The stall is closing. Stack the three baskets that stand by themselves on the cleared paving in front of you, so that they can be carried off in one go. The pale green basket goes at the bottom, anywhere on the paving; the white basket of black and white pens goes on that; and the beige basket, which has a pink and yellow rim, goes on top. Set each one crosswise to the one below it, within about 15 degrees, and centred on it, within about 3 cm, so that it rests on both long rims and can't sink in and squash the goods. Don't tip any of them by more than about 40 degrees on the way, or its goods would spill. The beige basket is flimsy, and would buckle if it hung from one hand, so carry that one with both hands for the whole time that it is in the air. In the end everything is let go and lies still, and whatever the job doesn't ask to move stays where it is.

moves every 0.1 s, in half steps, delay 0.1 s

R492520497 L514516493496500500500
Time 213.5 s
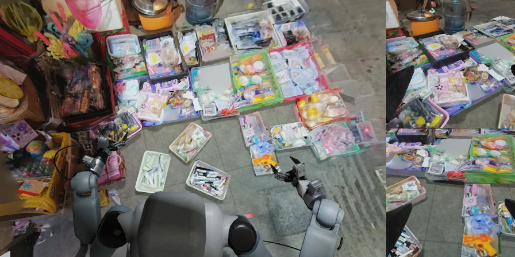C571 R607765304472557577594499535102e596735161 L414767344531526592595495469101e397778188

R484540495 L527530486492502503500
R470572496496502502489e491472487 L553552476486504503489e480462471
R462590499492502503489e497466490 L566566470482504505489e470452468
R450616497484504503480 L587582458478506507481
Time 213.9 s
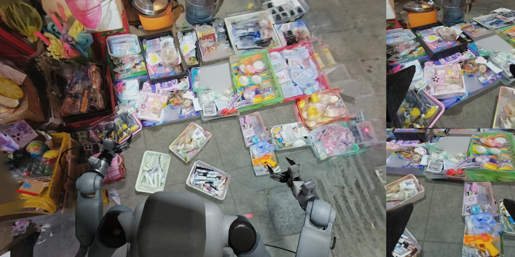C571 R603778304474558577594499533093e595734161 L422777340531534589595495469093e395774186

R446622506484506503486 L593588456476506508486
R440624508480506505478e540488529 L601586453474508504478e464474504
R443622510476508506484e557486544 L599584453472508504484e451478521
R442624502470512506476 L599586449470508508477
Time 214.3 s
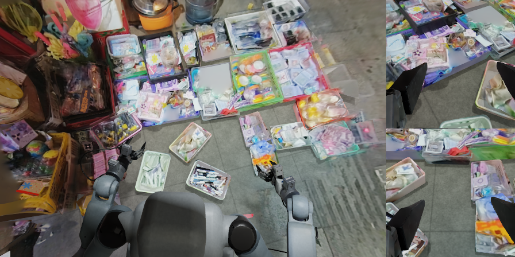C571 R594802306478568570596504526069e601732166 L439795331531552580594495467069e389769187

R442620500468514506483 L601582453472508506484
R442608496466514508477e572502581 L603578453472510506478e399476615
R443602490464514508485e576494595 L599582451470510508484e407486644
R450600473460514505481 L597584452473510510481
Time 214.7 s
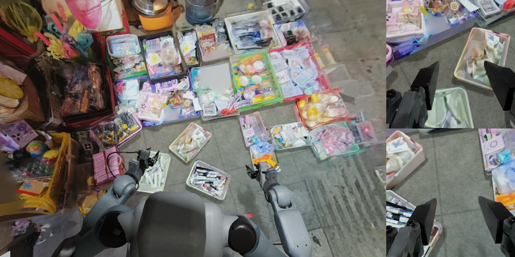C571 R584825305482582554598514512043e614733180 L458812322530569566594492465044e377768205

R452592469460516505488 L597582455472510508487
R452582467460516505487e560490616 L597584455470510508487e508544648
R455574463460516505492e565460642 L590582460473510510493e529548640
R469564456464514502495 L590584462473510510495
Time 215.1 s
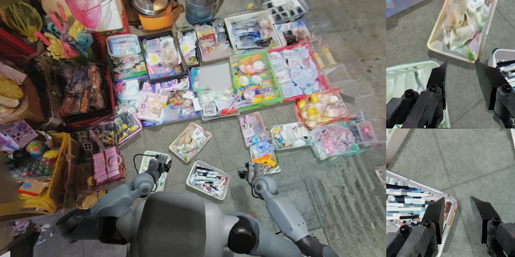C571 R574842298484594530598519493027e624735200 L476830312529583548592490463027e377776231

R475556458468514502500 L590586464473508510500
R473554456464516504500e497558542 L584592468471508510500e574548593
R467556456460518507500e482586529 L578596471471508510500e574538587
R472556466464518504500 L561594484475506510500
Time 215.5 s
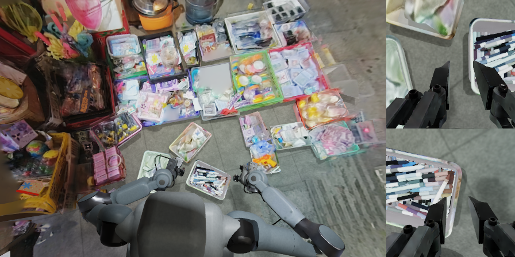C571 R569854286483598505596517476026e626741214 L494848304526593527591487460026e390786250

R474554474468516504500 L551590487477504510500
R483542485476512504500e484548537 L530574498481502509500e542506559
R492534495482510503500e495522542 L518558503486502507500e526494558
R502518500490506501500 L503532510494502504500
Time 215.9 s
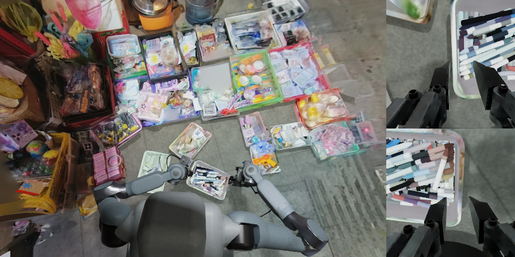C571 R565863281480597488592515464026e622753218 L502862302521597513591485460026e400789260

R502508502 L500512504
hold
hold
hold
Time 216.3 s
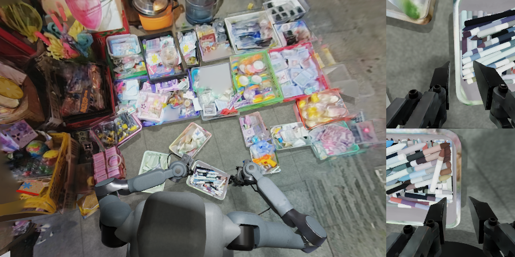C571 R565864282480597487592514463026e622755220 L502864303521597512590486460026e401789264

hold
R496514498 L504514500
R492530497 L508528501
R487550491 L510548503e506492528
R485560489e491518521 L512562503e508488536
R487558487e498510528 L505560510
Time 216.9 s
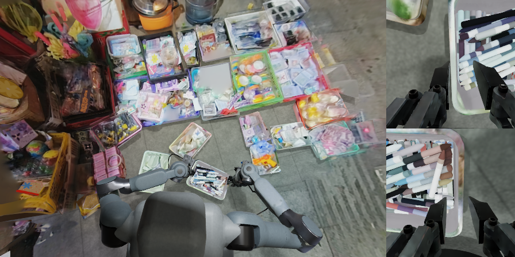C571 R562873281479597487592515463026e620759221 L505872303522597512590485460026e403788266

R495550490 L505554508
R496538494 L504540506e508488532
R494528494 L502530504e505482540
R498518498e508492526 L499518508
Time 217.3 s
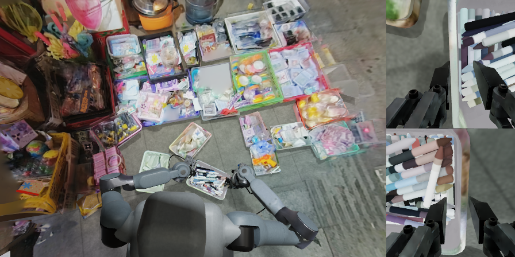C571 R561881279480597487592514463026e619761224 L506880304521597512590485460026e405787271

R498512498e512484531 L498514502
R506506500500498498474 L502506500502500500475e501490520
R502502500500498498474 L502502502502500500475e499488520
R502500502500500500484 L498500502500500500485
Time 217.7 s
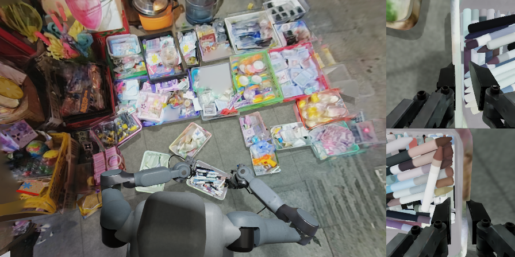C571 R561883279480597487592514463009e620760227 L506882304521597513590486460009e405785275

R498498502500500500492 L504498500500500500492
R498498502500500500492 L504498500500500500492
R498498502500500500492 L504498500500500500492
hold
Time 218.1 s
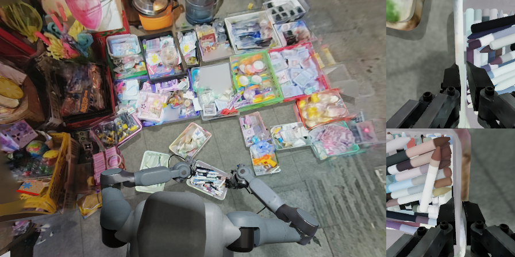C571 R561882279480597486592513463009e620759227 L506882304520597512590486460009e405785276

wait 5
R498484502 L502484500
R498470502 L500468500
R496444504 L500444502
R496428504e529446508 L500428502e478468532
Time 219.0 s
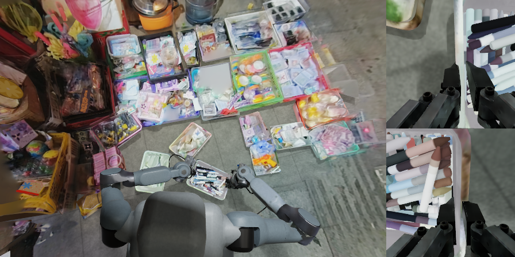C571 R561877278480597486592513463009e621756227 L505877304520597512591486460009e403783277

R473414512502498502492e523454515 L474412506502498498492e456452533
R447408516502494500492 L448404507
R415428520504492500492 L414426508502496498492
R397450525504492502492 L398446509504494498492
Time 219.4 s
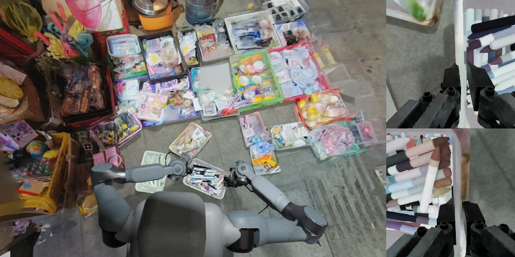C571 R552861281482597486593512465008e622755231 L496860305521597513591485462009e392773278

R383472524502492504492 L382470506502492500492
R383484524502490502492 L382484506502494500492e405422462
R381492524502490500492 L380494506500494500492e413418458
R379496526502492502492e433564581 L378496506502492502492
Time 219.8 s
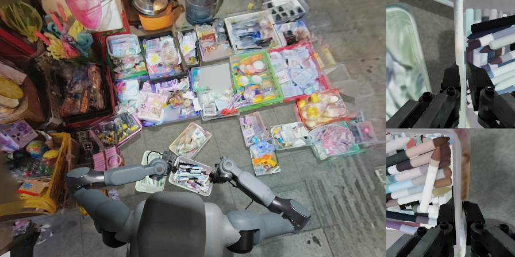C571 R529857285483597486595513471008e612769241 L472857307521597515593485467009e373759270

R379498526502492502492e432550587 L378498504502492502492
R383498526502490500492 L380498502500492500492
R381500526500490500492 L378500502500492500492
R379502526500492502492 L378500502500492500492
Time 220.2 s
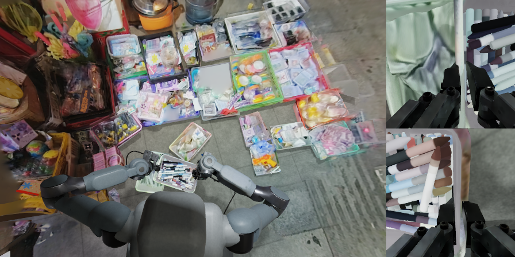C571 R505856290483597485596513477009e596780256 L447856308519597517595486472009e360743259

R379502526502492502492e409522584 L378500502500492500492
R381500526502492500492e410508588 L380502502500492500492
R392500527502492500492 L390502503500492500492
R399500523502494500492 L398502501498492500492
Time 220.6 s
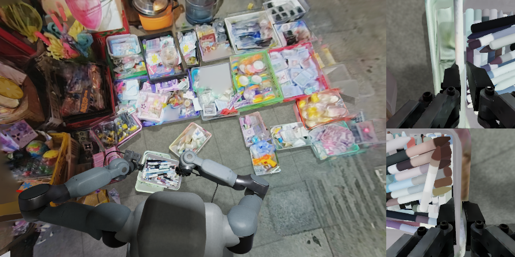C571 R482856294484598485598513482009e578785270 L423856310518596519596486477009e354730249

R425508517 L426510499
R447516514500496500492e463480549 L450518497
R474514508e489478541 L478514495
R491504511 L494504496
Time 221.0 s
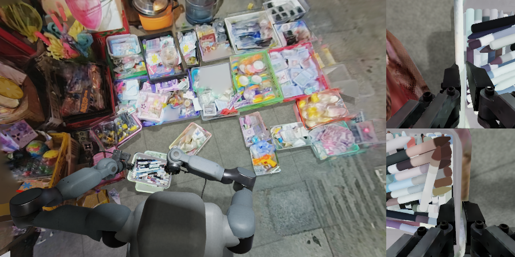C571 R471858296485598484598513485009e568785277 L411858310518597519597486479009e353725245

R496500504 L502502496
R496500502 L502502496
R496500502 L502500496
R496500502 L502500496
R496500502 L502500496
R496500502
R496498502
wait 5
R500508498502502502492 L504508498
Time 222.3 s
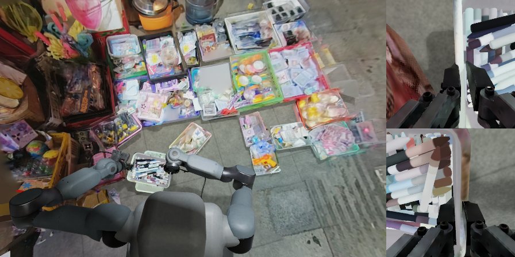C571 R471859297485598485598513485008e568784279 L411858310518597519597486479009e353725246

R502516496 L506516498
R503524490e515482517 L508524497500502498492
R501526490498502502492e514474527 L508526499
R502520498 L506522502
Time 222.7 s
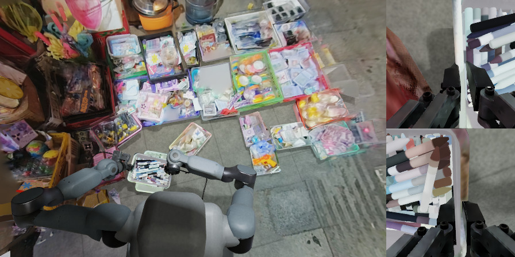C571 R472863296484598486598514483008e569782280 L412861310518596519597486478009e353727246

R498514498 L502520498
R492506497e499488516 L496516496
R490500497e499488516 L494514494
R492498497 L495510492
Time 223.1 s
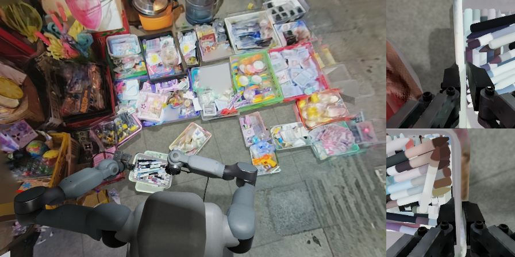C571 R472865297484598486598514483008e570780282 L412864310518596519597486478009e353728247

R496500494 L502504498
R496502494
R496502494
R498502494
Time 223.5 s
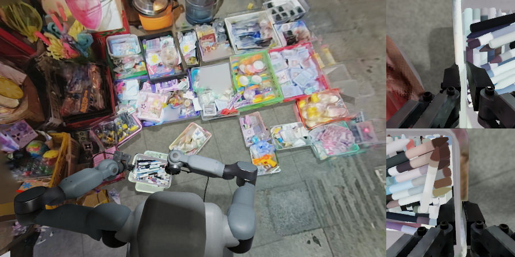C571 R472864297484598486598514483008e570779283 L412864310518596519597486478009e353728247

R498500494
R498502494
R498502494
R498502494
R498502494
R498502494
R498502494500500500517 L502502500500500500517
R498502494500500500517 L502502500500500500517
R500502494498498500514 L502502500502500500514
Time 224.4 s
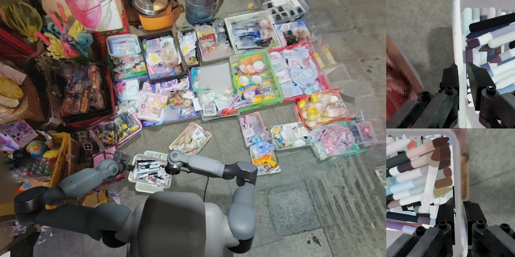C571 R470864297482598487597515483021e570779283 L413864309519596519596485478022e353728247

R507506491 L492502503
R512506497 L490502503
R510506497 L490500503
R508504497 L490500503
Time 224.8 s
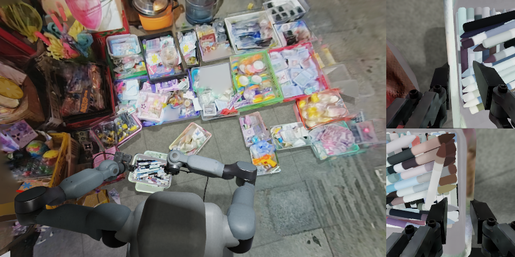C571 R470864296483597486598515484024e570779283 L413864309520596519596485478025e353728247

R508488499 L488480501
R508472503 L488462497
R507452512 L494436500504502500500
R509442513502502500500e518456537 L504420504506506498500
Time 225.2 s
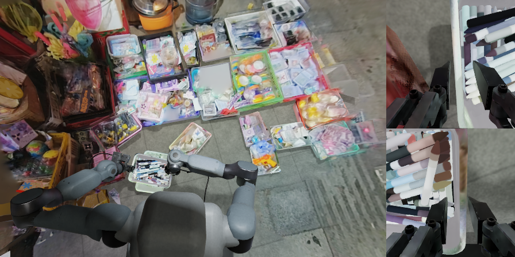C571 R472860296484598485598514484024e572777285 L411858308519596519596486478025e353725245

R524436528504510500500e535446538 L547436537510512495500
R543436545508516497500 L585458569514518493500
R562456558508520497500 L606482585515520491500
R566470564508520499500 L598498588514516493500
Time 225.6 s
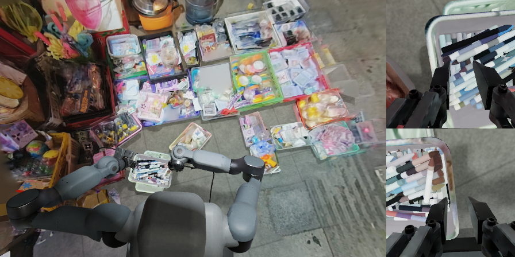C571 R480849303484598490596513474024e579769288 L425849318525594524593484466025e354727248

R575488569508522497500e558460496 L594512588514514493500
R573496569506520498500e552462495 L592516590514514495500
R577506571506520498500 L590522586512514495500
R577514571506522498500 L592522588514514493500
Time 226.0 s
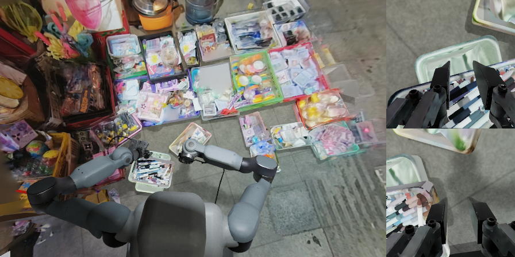C571 R495848317484599496591513460024e590763286 L446852334532590529587483454025e360741261

R575520569506522498500 L588528586512514495500
R573526569508520497500 L588534584512514495500
R570536566506520498500 L588540582512512495500
R568546562504522498500 L581548581512512495500
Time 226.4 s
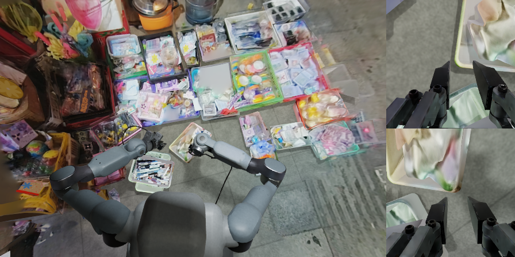C571 R510853331486599503584514448024e596762283 L465859350540586532581484443025e372754274

R556556552506520496500 L573552573510512495500
R545560543506518496500 L558554566510510497500
R522556523502514498500 L535550550508506499500
R511548511500510498500e483532487 L522544533506504500500
